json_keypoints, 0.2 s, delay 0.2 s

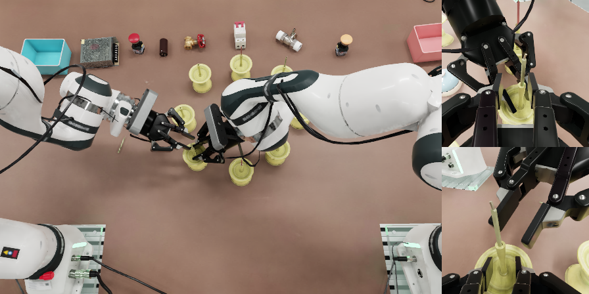R 277 135 82, -20 76 -62, 97 24 -1, 32. L 289 150 144, -33 -85 -41, -93 36 0, 31. Camera -36 21 1051, 32 4 -95, 0 -100 -4
{"right": {"points": [301.2, 44.0, 155.8, 252.4, 129.1, 82.0, 302.4, 141.8, 81.5]}, "left": {"points": [328.4, 252.5, 193.2, 265.1, 159.6, 144.0, 313.0, 141.2, 143.8]}}

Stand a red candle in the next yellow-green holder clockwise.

{"right": {"points": [301.7, 44.9, 165.1, 252.5, 129.4, 90.8, 303.1, 142.5, 90.6]}, "left": {"points": [322.1, 253.3, 201.4, 259.0, 160.6, 151.5, 307.2, 142.3, 151.3]}}
